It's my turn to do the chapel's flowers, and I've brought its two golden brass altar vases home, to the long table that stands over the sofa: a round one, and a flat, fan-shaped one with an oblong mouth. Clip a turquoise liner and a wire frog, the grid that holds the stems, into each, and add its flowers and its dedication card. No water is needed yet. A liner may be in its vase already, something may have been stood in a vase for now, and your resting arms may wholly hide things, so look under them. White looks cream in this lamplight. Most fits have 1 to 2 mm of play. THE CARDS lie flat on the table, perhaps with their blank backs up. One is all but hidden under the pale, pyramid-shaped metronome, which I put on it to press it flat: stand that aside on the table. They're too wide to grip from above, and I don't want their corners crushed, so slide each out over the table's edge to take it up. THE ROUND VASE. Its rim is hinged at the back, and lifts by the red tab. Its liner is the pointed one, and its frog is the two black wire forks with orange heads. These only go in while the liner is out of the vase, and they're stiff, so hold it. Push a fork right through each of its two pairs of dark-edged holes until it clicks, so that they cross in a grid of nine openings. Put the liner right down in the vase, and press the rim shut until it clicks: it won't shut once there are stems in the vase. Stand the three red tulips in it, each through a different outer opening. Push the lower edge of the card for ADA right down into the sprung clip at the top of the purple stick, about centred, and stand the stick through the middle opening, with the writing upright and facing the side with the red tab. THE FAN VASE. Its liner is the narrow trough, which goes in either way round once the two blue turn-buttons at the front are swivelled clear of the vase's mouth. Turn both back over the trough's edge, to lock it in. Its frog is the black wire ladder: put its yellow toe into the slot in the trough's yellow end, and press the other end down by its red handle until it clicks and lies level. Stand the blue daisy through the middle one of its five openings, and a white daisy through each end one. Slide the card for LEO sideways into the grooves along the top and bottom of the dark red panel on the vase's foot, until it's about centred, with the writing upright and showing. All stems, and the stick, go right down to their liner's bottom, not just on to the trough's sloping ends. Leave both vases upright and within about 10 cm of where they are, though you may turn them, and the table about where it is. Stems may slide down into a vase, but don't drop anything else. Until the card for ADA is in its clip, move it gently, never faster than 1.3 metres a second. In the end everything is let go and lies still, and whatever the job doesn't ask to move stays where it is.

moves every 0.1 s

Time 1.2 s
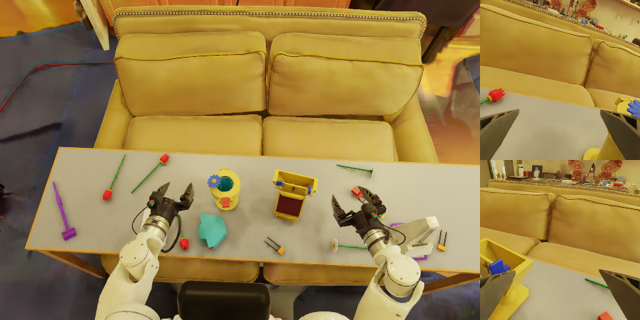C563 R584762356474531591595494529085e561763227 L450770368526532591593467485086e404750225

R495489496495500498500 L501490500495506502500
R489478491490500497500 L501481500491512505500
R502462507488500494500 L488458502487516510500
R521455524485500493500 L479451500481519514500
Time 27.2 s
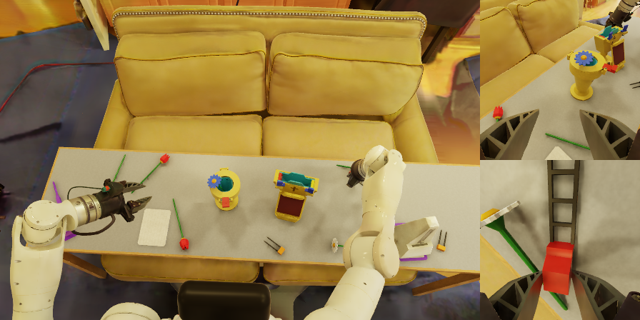C563 R607807396499594535435526429026e583725296 L429748351566557549560500420044e382730239

R500481500
R486461499501499502490
R472448494501498504490
R460445494502494503490
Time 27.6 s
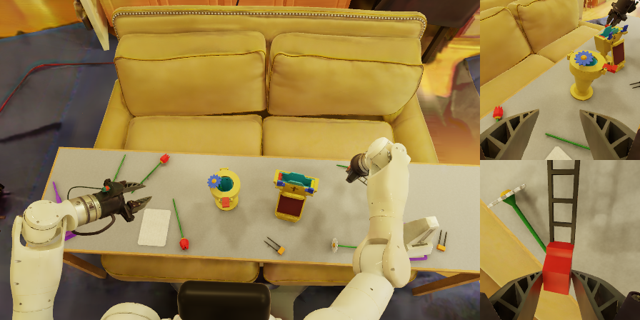C563 R600791394495594535434523428026e588725292 L429748351566557549560500420044e382730239

R454450492501490502490
R448456490501488501490
R448458489502489500490
R445461488502489500490
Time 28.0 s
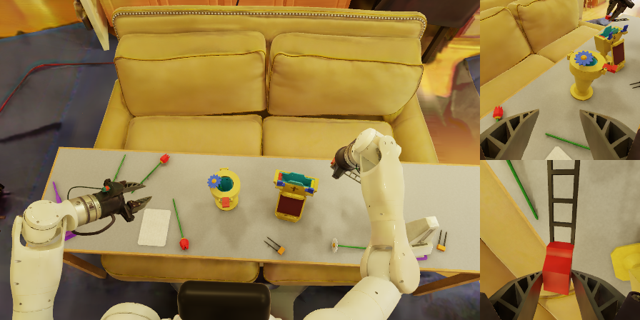C563 R582775391489593535443523421026e592724289 L429748351566557549560500420044e382730239

R443465487502489500490
R441469487503489500490e506486501
R440473485502488500490
R440480485502487500490
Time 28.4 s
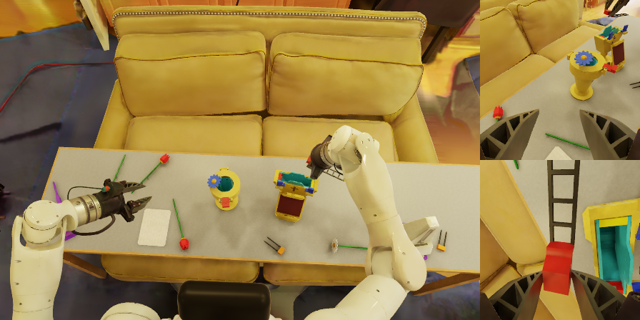C563 R557763386482592535456524414026e593720289 L429748351566557549560500420044e382730239

R436484485503487501490
R437494485503487502490
R441501486503488502490
R458509490501493503490
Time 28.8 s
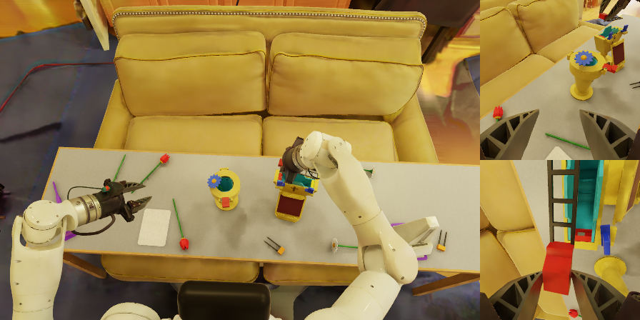C563 R533759382474590535471527408026e590721292 L429748351566557549560500420044e382730239

R470512492500496504490e495508500
R486508497e500503499
R496504499
hold
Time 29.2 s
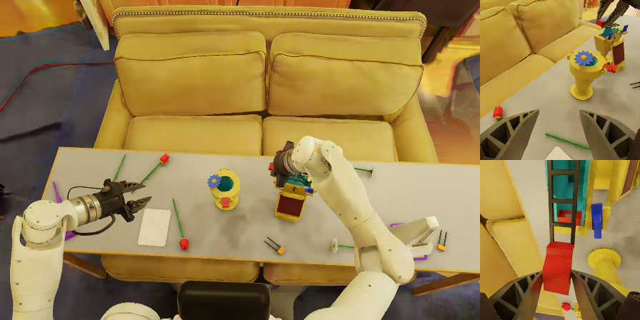C563 R525762380470589533473526407026e588723292 L429748351566557549560500420044e382730239

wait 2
R501508500
R502516500
R502520498
R502519499
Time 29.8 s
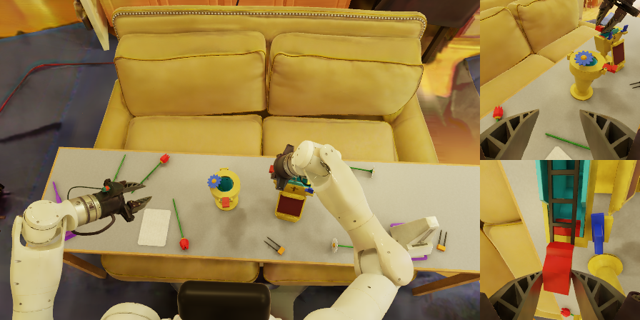C563 R525768380470589534473526407026e589725291 L429748351566557549560500420044e382730239

R501511499
R500503500
hold
hold
R503499500
